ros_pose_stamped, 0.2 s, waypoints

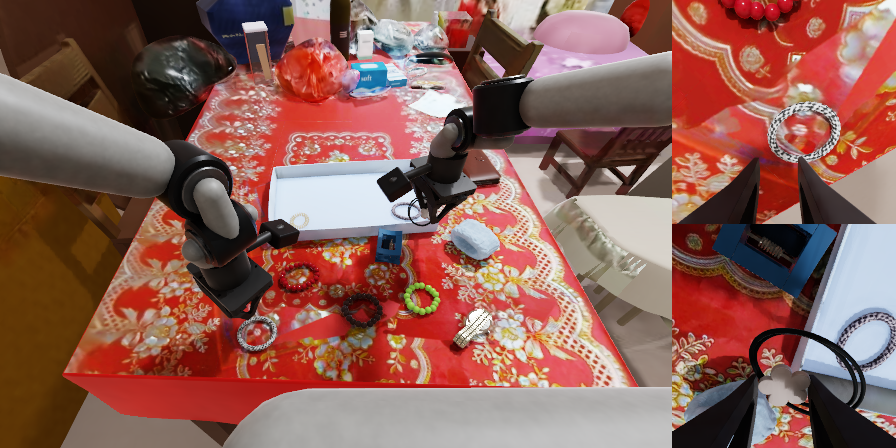R 500 -112 72, 1 1 -100, 94 34 1, 32. L 318 198 55, 1 -1 -100, -66 -75 0, 24. Base. Camera 64 60 493, 70 0 -72, 0 -100 -1
right_pose: {position: {x: 0.5000, y: -0.1115, z: 0.0719}, orientation: {x: 0.573, y: 0.820, z: 0.007, w: 0.002}}
right_gripper: {position: 0.0319}
left_pose: {position: {x: 0.3176, y: 0.1984, z: 0.0549}, orientation: {x: 0.935, y: -0.354, z: 0.005, w: 0.003}}
left_gripper: {position: 0.0238}
base: {forward: 0.0000, left: 0.0000, turn_left: 0.000}

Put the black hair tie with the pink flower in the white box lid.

right_pose: {position: {x: 0.5197, y: -0.0887, z: 0.0738}, orientation: {x: 0.576, y: 0.817, z: 0.009, w: 0.003}}
right_gripper: {position: 0.0211}
left_pose: {position: {x: 0.3181, y: 0.1981, z: 0.0551}, orientation: {x: 0.935, y: -0.354, z: 0.006, w: 0.003}}
left_gripper: {position: 0.0244}
base: {forward: 0.0000, left: 0.0000, turn_left: -0.001}
